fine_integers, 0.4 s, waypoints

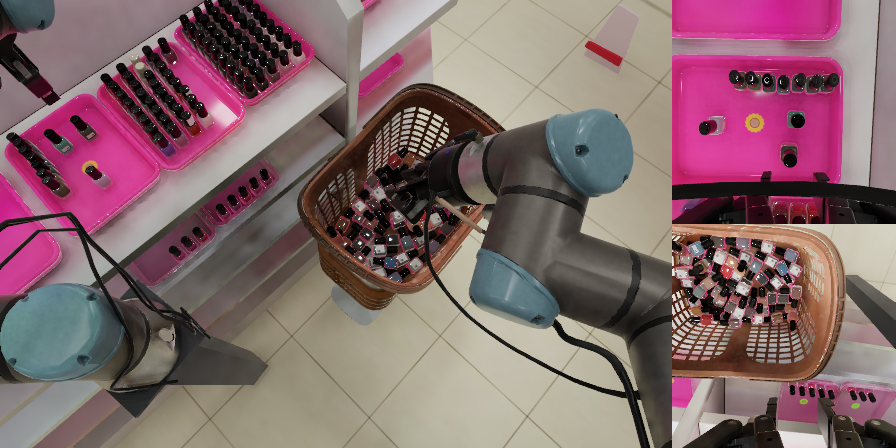R 437 89 160, 0 51 -86, -100 0 0, 37. L 227 674 152, -1 0 -100, 14 99 0, 38. Camera 154 -4 750, 28 22 -94, 60 -80 -1
43709,8866,15966,-19196,19252,5199,3682,22745,67366,15244,-2173,-31265,41,3784

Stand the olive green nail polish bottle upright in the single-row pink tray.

43719,8892,15989,-19208,19223,5217,3717,22801,67412,15772,-2167,-31314,-14,3830
